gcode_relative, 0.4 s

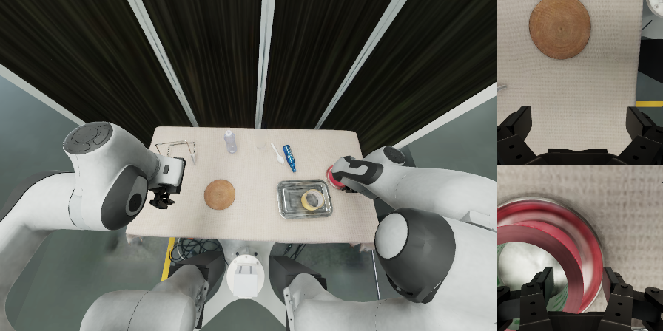R 477 -448 37, 0 0 -100, -100 -3 0, 46. L 333 260 306, 1 0 -100, -100 -1 -1, 85. Camera 205 2 864, 38 3 -93, 7 -100 0

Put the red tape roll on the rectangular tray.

T1 G91 G1 X0.4 Y0.5 Z-0.2 A0.0 B0.0 C0.0 S46.0
